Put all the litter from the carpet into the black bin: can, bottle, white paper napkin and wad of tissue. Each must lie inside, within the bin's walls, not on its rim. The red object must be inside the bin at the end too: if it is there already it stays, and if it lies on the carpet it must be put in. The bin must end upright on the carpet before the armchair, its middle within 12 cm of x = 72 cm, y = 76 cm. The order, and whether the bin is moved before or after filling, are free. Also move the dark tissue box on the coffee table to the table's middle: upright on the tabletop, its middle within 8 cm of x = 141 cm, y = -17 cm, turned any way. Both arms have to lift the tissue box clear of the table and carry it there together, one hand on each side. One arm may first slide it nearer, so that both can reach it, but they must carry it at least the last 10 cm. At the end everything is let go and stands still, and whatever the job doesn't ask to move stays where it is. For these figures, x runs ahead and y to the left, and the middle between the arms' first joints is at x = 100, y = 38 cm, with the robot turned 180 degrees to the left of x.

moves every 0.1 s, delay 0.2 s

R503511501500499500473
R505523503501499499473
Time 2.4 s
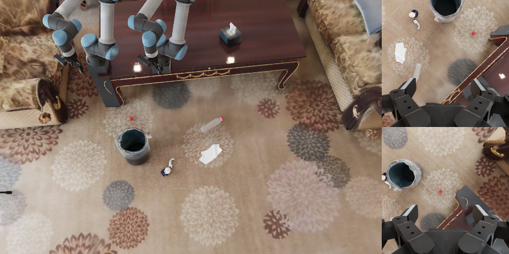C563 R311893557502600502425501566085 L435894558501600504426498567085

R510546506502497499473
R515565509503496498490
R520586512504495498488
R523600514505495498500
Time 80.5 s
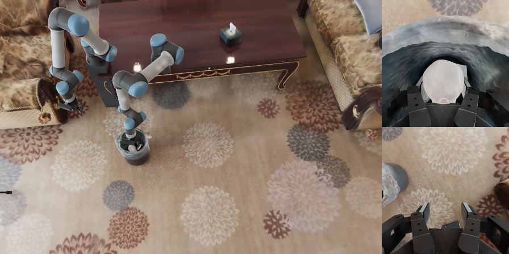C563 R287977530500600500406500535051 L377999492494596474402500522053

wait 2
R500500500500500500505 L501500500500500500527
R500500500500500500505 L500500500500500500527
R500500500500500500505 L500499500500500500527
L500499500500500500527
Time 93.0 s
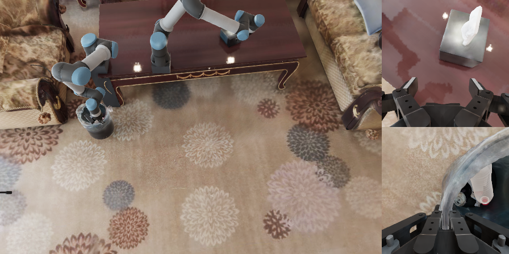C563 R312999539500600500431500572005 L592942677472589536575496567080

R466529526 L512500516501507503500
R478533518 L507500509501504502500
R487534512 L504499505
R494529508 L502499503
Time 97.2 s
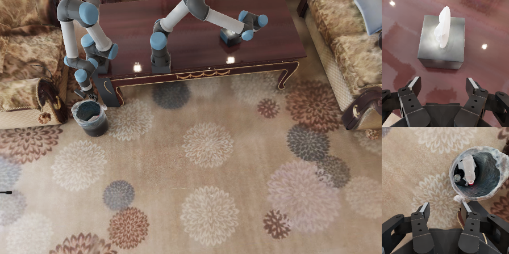C563 R314974555500600501420500560050 L598945684472586542584500555070

R541400517500489500500 L486566506500504500500
R538405516499489500500 L485563513
R533418514499491500500 L484558517
R529429512499492500500 L484554521
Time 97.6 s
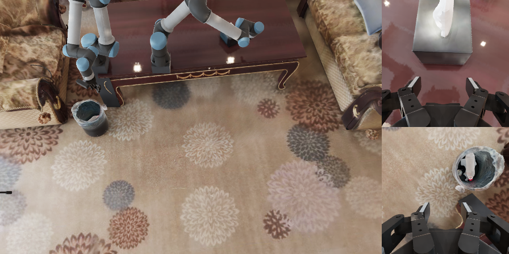C563 R324950559500600501415500552050 L595960684475586543586500551070

R522445509500494500500 L486544519
R517458506500495500500 L489535517
R511472504500497500500 L492524512
R507483501 L495515508
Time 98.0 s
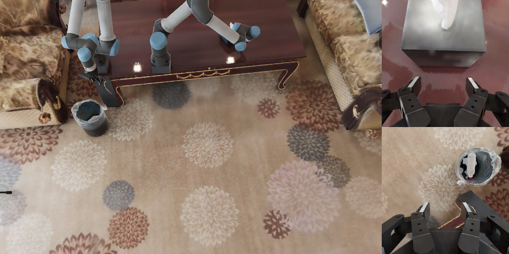C563 R331932562500600501411500546050 L592973688475586544587500550070

R504490500 L496509504
R502495499 L498505502
R502497499 L498503502
R501498499 L499502501
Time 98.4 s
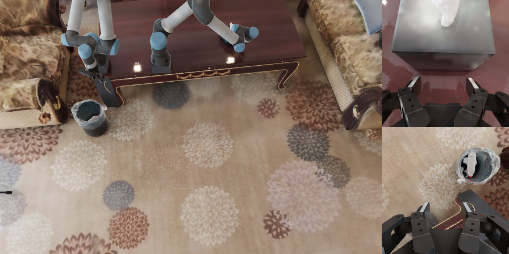C563 R333928563500600501410500544050 L591977690475586544587500550070

R501498499
hold
hold
hold
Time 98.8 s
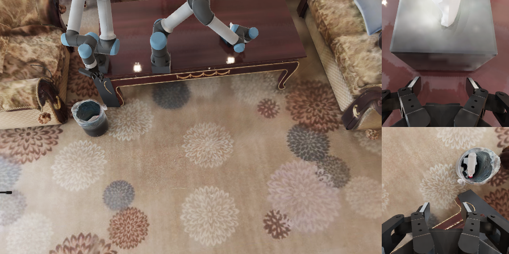C563 R333927563500600501410500544050 L591978691475586544587500550070

hold
hold
R505496507500498500460 L498499503
R510492514500496500460 L496499506
R524481532500491500460 L493499511500501500500
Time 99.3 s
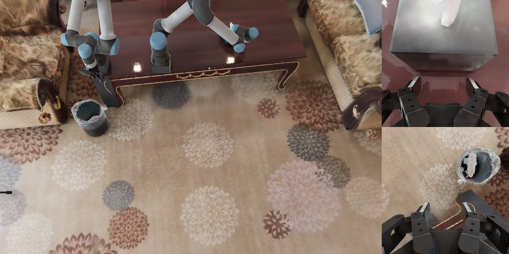C563 R333927562500600500410500544050 L590978691475586544587500550070

R536472547500487500490 L490499514
R548463562500482500465 L488498520
R556457572500479500481 L486497524
R560453579500478500490 L485497529500499499500
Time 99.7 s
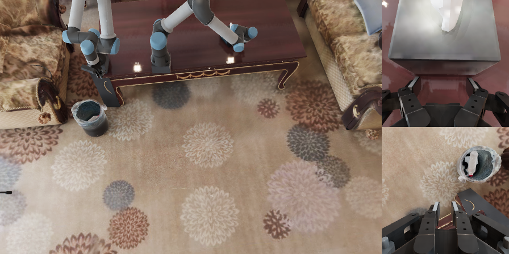C563 R339923569500600500408500538015 L589979693474586544587501550070

R562451583500477500490 L483497532
R562451586500476500500 L482497534500498499500
R562451587500476500500 L482497535500497499500
R560454590500476500500 L481496535500496500500
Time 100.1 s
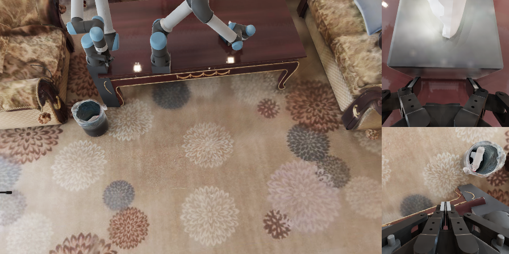C563 R351913584500600500403500524001 L586979698474586544587501550070

R558456592500476500499 L481496536500496500500
R555460596500476500499 L481496536500496500500
R553464599500476500499 L481496536500495499500
R549469603500475500499 L481497536500495499500
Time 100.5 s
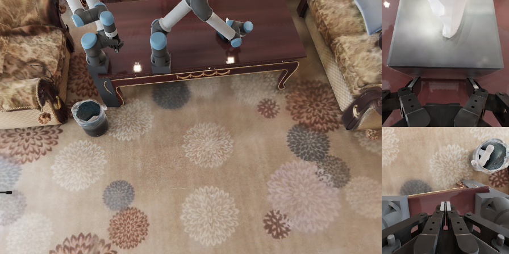C563 R369900607500600500400500501001 L581979708473586543585501552070

R546474606500475500499 L481497536500494499500
R542480609501476500499 L481497536500494499500
R538484611501476500499 L481497535500493499500
R534490613501477500499 L480497535500493499500
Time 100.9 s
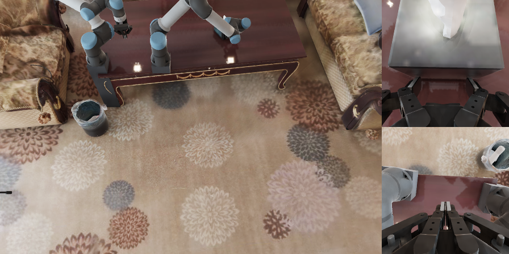C563 R382892631500600500402500481001 L576979716471586542583501556070

R530495614500477500499 L480497535500492499500
R527500615500477500499 L480497535500492500500
R526505616500478500499 L480497535500491500500
R527510616499478499499 L480497535500491500500
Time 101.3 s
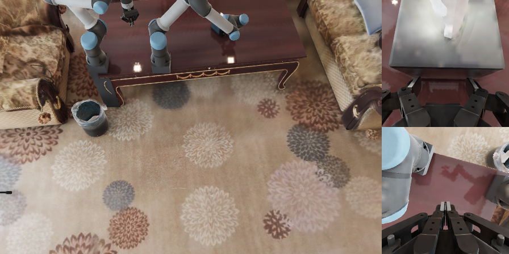C563 R391889657500600501408500462001 L572979725469586540580501560070

R529514615498479498499 L480498534500490499500
R533520613497480496499 L479498534500490499500
R537524611497480495499 L478499533500490499500
R543530607496481493499 L478499533500489500500
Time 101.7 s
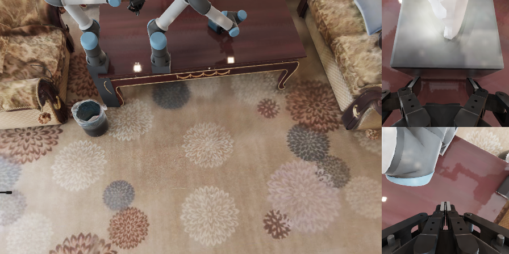C563 R399891684501600500416501445001 L567978733466586538575501566070

R548534604495482492499 L477499533500489500500
R554539599494483490499 L477499532500488500500
R558544595494484489499 L476499532500488500500
R563549589493485487499 L476499532500487500500
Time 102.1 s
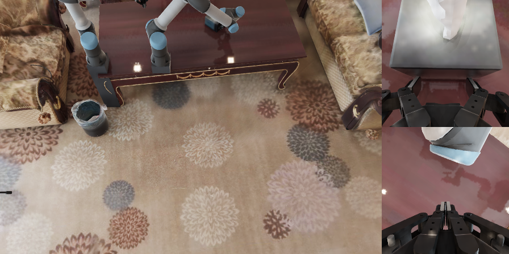C563 R409897710506600497426503433001 L561978741463586534569501572070

R567552585493486486499 L475499531500487499500
R570556580492487484499 L475500531501486499500
R573558576492488483499 L474500530501486499500
R574560573492488483499 L473500529500485500500
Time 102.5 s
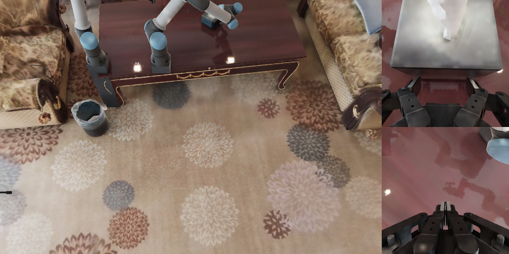C563 R425907731517598493436506424001 L555978749460586531561501579070

R575561571492489483499 L473500529500485500500
R576562570492489482499 L472499528500484500500
R576562570492489482499 L472499527500484500500
R576562569491489482499 L473499525500485500500
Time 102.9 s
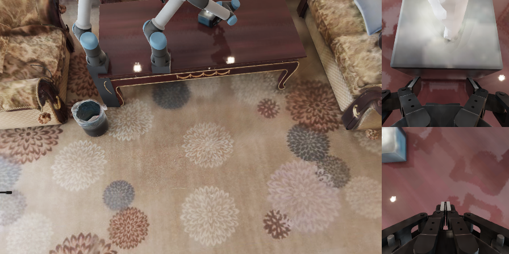C563 R443920748532594489445509417001 L549978756456586526552500586070

R575562569491489482499 L475500522500486500500
R571560565492489483499 L480500518500489500500
R567557562492490484499 L484500514500491499500
R558551554493491486499 L490500509500494499500
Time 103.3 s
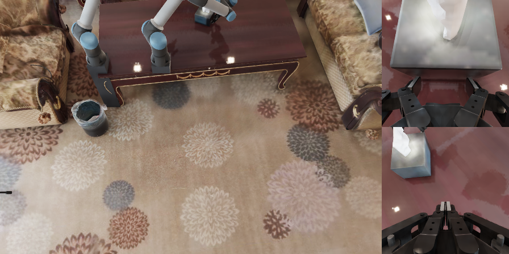C563 R462934765547587486454510412001 L543978762453586520541501591070

R551545547494493488499 L494500506500496499500
R539536535495494491499 L497499504
R529528527496496493499 L499499502
R519520517497497496499
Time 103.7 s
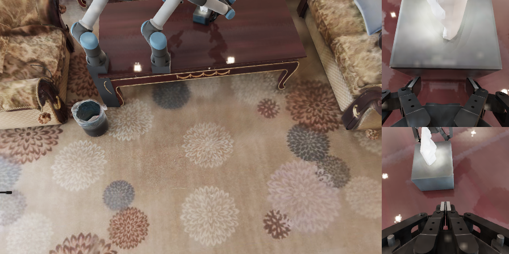C563 R477946778558580485462510408001 L539978764453586517535500594070

R511514510498498498499
R506510505
R502507502
R501506500
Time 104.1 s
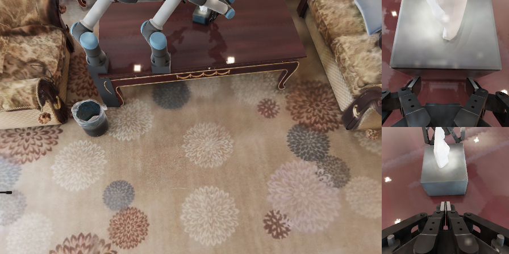C563 R483950783562577485465510407001 L539978765453587517534500594070

R500505500
R500505500
R500504500
R500502500
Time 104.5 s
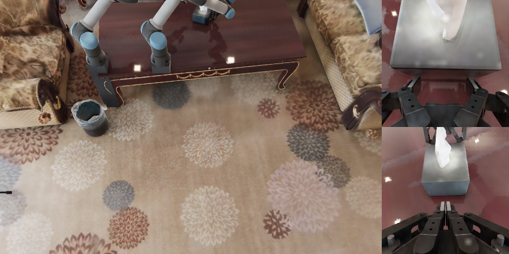C563 R483951784562577485466509406001 L539978765453587517534500594070

hold
hold
hold
hold
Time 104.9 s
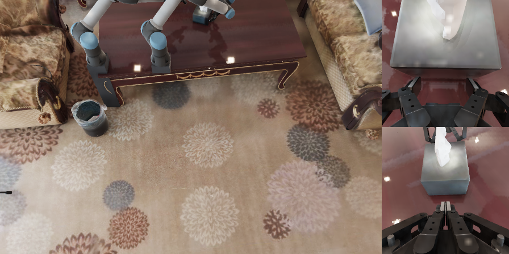C563 R483952784562577485466509406001 L539978765453587517534500594070

R506506499 L504494499500500500460
R511513498 L508488498500500500460
R522526496 L508480499500500500460
R530537494 L506473500
R535541492 L502473501500499500460
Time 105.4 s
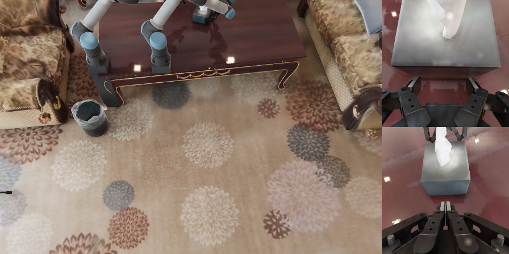C563 R484953784562577485466509406001 L540977765453586517535501594065

R537542491 L499475502501499500460
R535537491 L498481502501499500469
R532532491 L498487502501500500470
R526524492 L499491502500500499476
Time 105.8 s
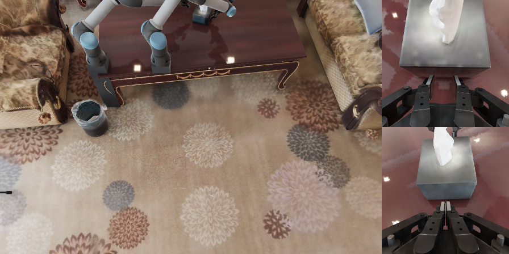C563 R490961782562577485466509406001 L541973764452586517535501594030

R521518492 L499493501500500499488
R514512494 L499495501
R509508496 L499496501
R505505497 L499497501
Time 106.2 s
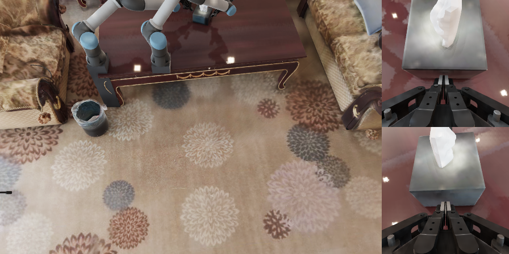C563 R497968781562577485466509406001 L540970765452586517535500594001

R503503498 L499498501
R502502498
R502501498
R501501498
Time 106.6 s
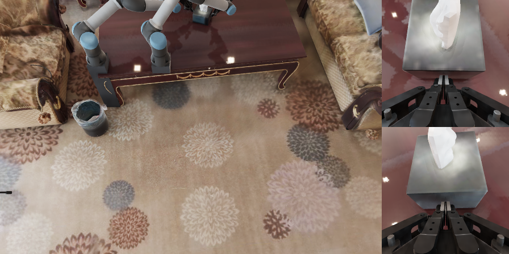C563 R499969780562577485466509406001 L540969765453586517534500594001

hold
hold
hold
hold
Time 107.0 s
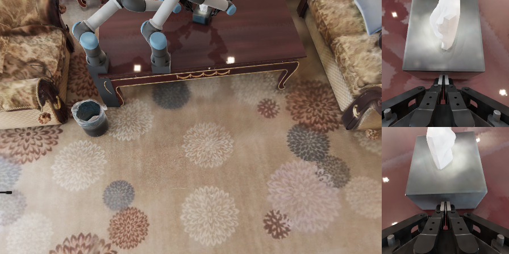C563 R500970779562577485466509406001 L540969765453586517534500594001

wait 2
R500499500
R501499500
R502499500 L499501500
R503499500
R503499500
R504499500 L498501500
R503500499
R504500499
R503500499
R503496499 L498496500
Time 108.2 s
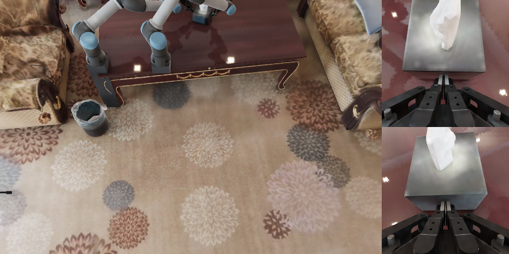C563 R500970779562577485466509406001 L540969765453587517534500594001

R503492498 L498492500
R503474498 L498474500
R503456498 L498456500
R504457498 L498459501
R504464498 L499466501
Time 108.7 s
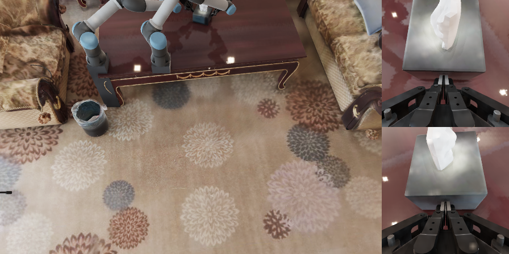C563 R500969779562577485466508406001 L540968765453586517535500594001

R504475498 L499478501
R504483498 L499487502
R504487498 L499491502
R504488498 L499494502
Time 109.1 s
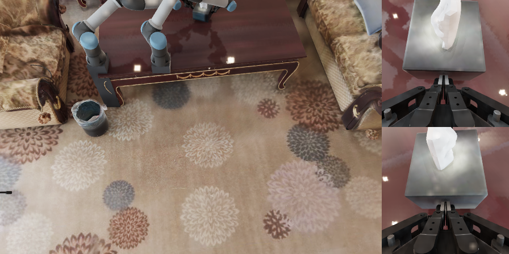C563 R500962779562577485466508406001 L540960765453586517535501594001

R504489498 L499495502
R504489498 L499495502
R504490498 L499495502
R504490498 L499495502
R504490498 L499495502
R504490498 L499495502
R503490493 L498495496
R502490488500502499499 L496496490501501500499
R501490484 L494496485
R500490480500503499499 L493496481500502500499
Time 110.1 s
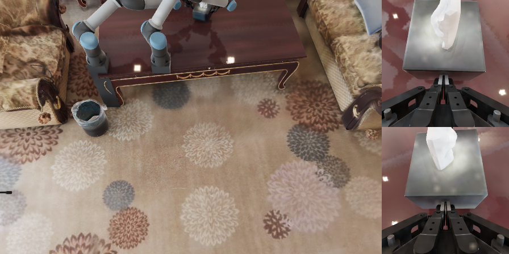C563 R500961779561577484466508406001 L540959764453586517535501594001

R500490479501503498499 L492496479
R499491478501503498499 L492496478500502500499
R501491481501503498499 L493497482
R501491481501503498499 L493497482500502500499
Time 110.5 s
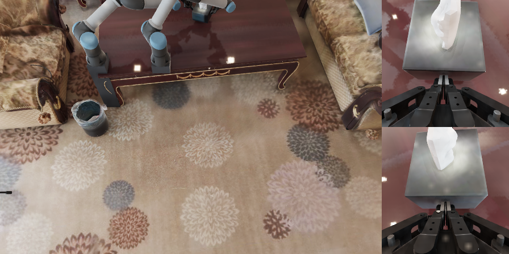C563 R499961776561577483465508407001 L538959760453586518536500593001

R501490481500503499499 L493497481
R500490479500503499499 L493497480500502500499
R500490478500504499499 L492497478501502500499
R500490477501504498499 L492497477501503500499
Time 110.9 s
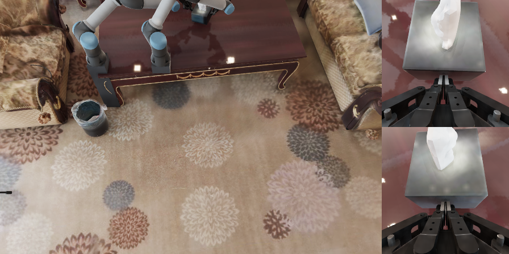C563 R498961772561577482463508407001 L537959756453586519538501593001

R500490477501504498499 L492498477
R501490481501503498499 L493498482
R501490481501503498499 L493498482
R501490480501503498499 L493497482500502500499
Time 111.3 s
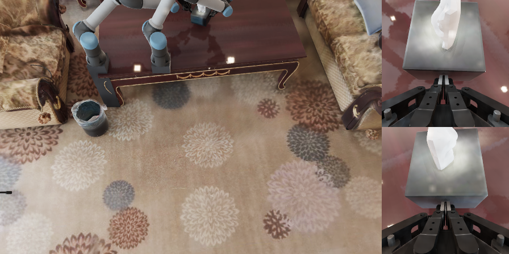C563 R496961767560577481461508408001 L535959750454586520540500592001

R501490479500503498499 L492497480
R500490477500503498499 L492497479500503500499
R500490477500504499499 L491498478
R500490476500504499499 L491498477
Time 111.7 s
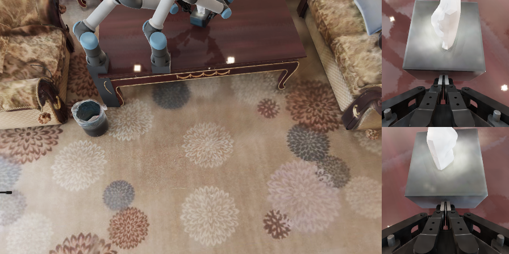C563 R495961763560577480460508409002 L534959746454586521541500591001

R501490480501503499499 L492498482
R501490480501503498499 L492498482500502500499
R501490480501503498499 L492498481
R501490479501503498499 L492498480500502500499
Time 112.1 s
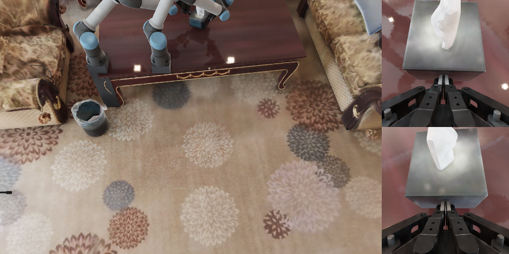C563 R494961759559578479458507410002 L532959740455586522543500590001

R501490478501504498499 L492498478500502500499
R501490477500504498499 L491498478500503500499
R501490477500504498499 L491498478
R501490480500503498499 L492498482
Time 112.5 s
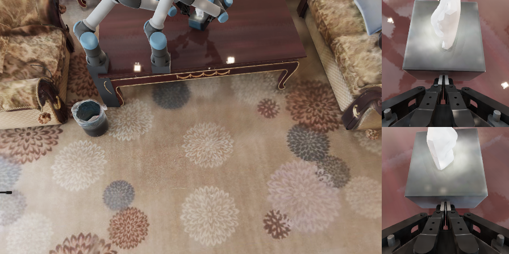C563 R493961755559578478456508410002 L531959736455587522545500589001

R502495485501503498499 L494502487
R503499489 L496506492
R504502492 L497510496
R505503494 L497511498
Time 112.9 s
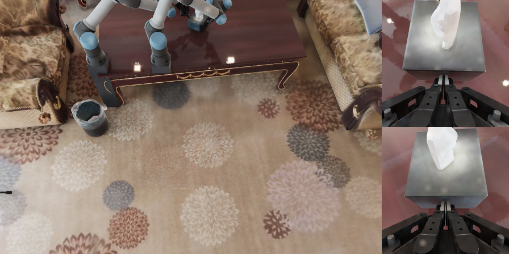C563 R492961751559577476454508411002 L529959731456587523547500588001

R505505496 L497512499
R505507496 L497513500
R505508496 L497512500
R505507496 L497511500
